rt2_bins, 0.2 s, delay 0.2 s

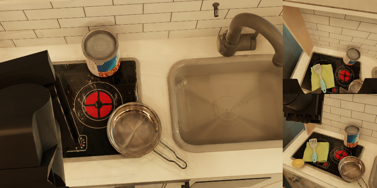R 335 22 212, 74 16 -65, 22 -98 1, 37. Camera 180 -101 811, 29 -2 -96, -7 -100 0

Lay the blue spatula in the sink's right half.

0 128 133 105 128 126 144 125
